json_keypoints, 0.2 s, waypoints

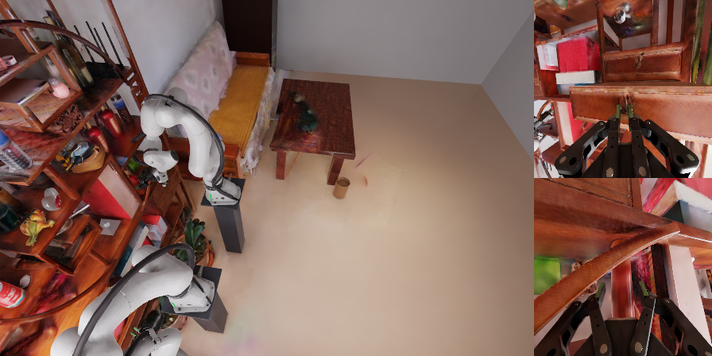R 479 -249 231, 77 26 -58, -32 95 0, 69. L 205 494 49, 93 -30 -24, 31 95 1, 17. Camera -463 607 1499, 9 -62 -78, -99 -15 0
{"right": {"points": [385.9, -280.1, 300.1, 492.7, -290.6, 230.6, 464.5, -206.6, 230.9]}, "left": {"points": [93.9, 529.9, 77.5, 210.7, 512.1, 49.3, 199.1, 476.4, 49.0]}}

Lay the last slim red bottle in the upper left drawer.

{"right": {"points": [386.1, -279.9, 300.0, 492.3, -288.6, 230.4, 465.4, -208.2, 230.9]}, "left": {"points": [72.8, 528.8, 77.8, 186.7, 502.1, 49.2, 180.4, 483.0, 49.1]}}
